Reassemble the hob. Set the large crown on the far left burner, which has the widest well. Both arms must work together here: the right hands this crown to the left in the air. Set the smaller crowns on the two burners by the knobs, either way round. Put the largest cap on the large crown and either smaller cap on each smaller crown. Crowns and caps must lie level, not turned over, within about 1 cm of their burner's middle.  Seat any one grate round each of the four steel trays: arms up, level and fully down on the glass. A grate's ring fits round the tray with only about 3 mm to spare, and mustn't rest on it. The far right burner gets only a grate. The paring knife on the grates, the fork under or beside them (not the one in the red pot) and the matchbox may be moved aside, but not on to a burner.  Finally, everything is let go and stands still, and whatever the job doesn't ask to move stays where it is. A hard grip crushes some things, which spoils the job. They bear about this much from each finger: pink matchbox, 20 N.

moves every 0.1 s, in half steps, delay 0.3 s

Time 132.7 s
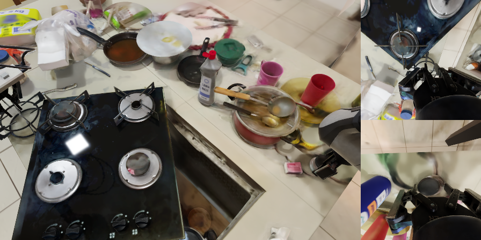C557 R619689327491599510426500432088e592535257 L368650358500600500441500419031e412533261

R498494495 L495510511
R496496494 L502502505
R497498492 L504496500
R497500492 L506492496
R498500495 L504492495
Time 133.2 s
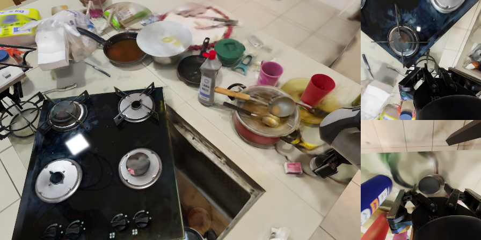C557 R619688327491599511426501432088e592535256 L366653361499600499441499419031e412535264

L503494493
L503494493
L505494494
L505494494
L505494494
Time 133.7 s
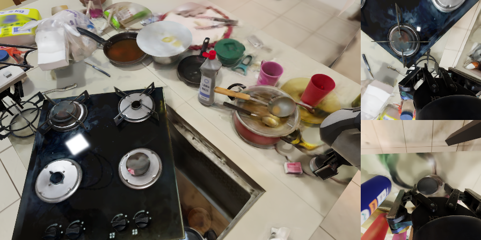C557 R619688326491599510426500432088e592535256 L366653362500600499441499420031e412535264

L505496494
L503498493
L503500493
L500500496
L501502498
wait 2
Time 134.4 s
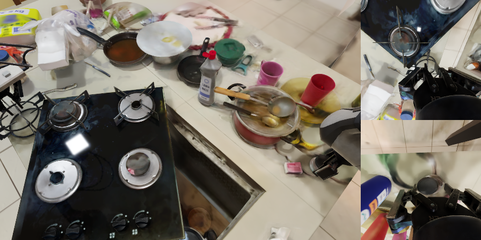C557 R619688326491599510426500432088e592535256 L367652361500600499441500419031e412535263

L497500503
L497500503
L497500503
L497500503
L497500503
L497500503
R502500501500500500469 L497500503
R502500501500500500469 L497500503
R502500501500500500471 L497500503
R500502500500500500487
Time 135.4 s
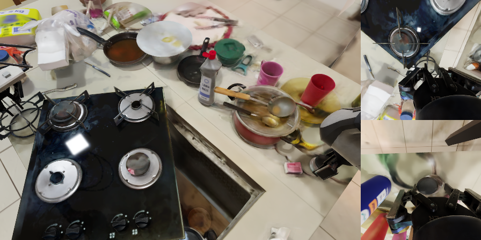C557 R619688326491599510426500432086e592535256 L367652360500600499441500419031e412535263

R502502501500500500487
R502502501500500500487
hold
hold
hold
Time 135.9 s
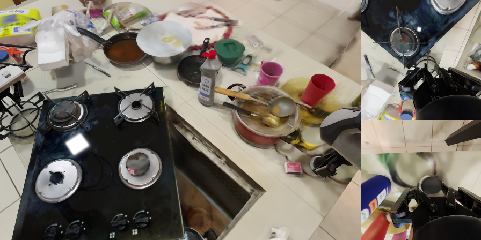C557 R619687326491599510426500432070e592534254 L366653361500600500441500419031e412535264

hold
R503482499 L499532502500496500500
R503466497 L500556504
R504454495 L502572505
R505442494 L504576506
R503438493 L505570509500494500500
R501442489 L504556511
R495452487 L505544509
R494464484 L506532507
R491478485 L506530507
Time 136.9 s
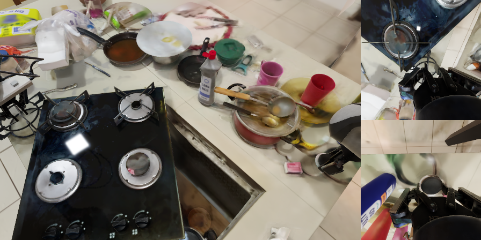C557 R621680327490599511427500431070e592532251 L366662360498600499441498419031e412537267

R491488485 L506530507
R492492488 L506534507
R492494488 L504536506
R493492490 L504538506
R494492493 L505532504
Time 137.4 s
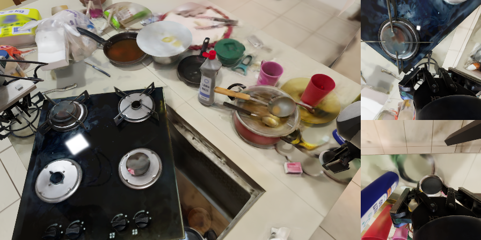C557 R621677326489599511427500431070e591529247 L366665361498600499442498419031e412539269

R495492496 L505526504
R499494497 L506520505
L506516505
L506516507
L505516504
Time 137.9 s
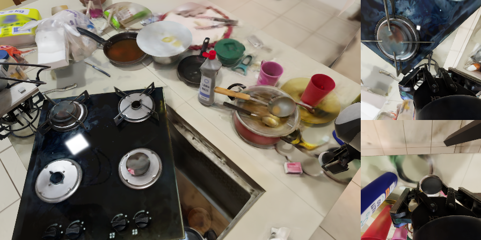C557 R620675325490599510427500432070e590529246 L366668361498600499442498418031e412540270

L501512503
L498506504
hold
L498496504
L498496504
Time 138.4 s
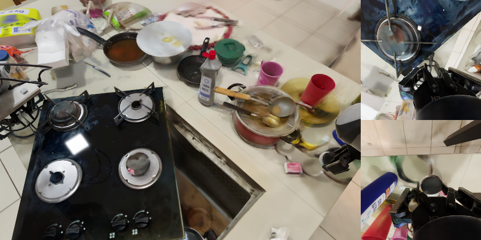C557 R620675325490599510426500432070e590528245 L367670361499600500444499417031e412541271

L500496504
hold
hold
hold
hold
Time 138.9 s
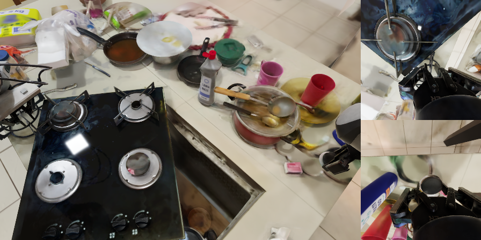C557 R620675325490599510426500432070e590528245 L367670362499600500443500418031e412541271

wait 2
L502500496498500499470
L502500496498500499470
L502500496498500499471
L501500498498500499485
hold
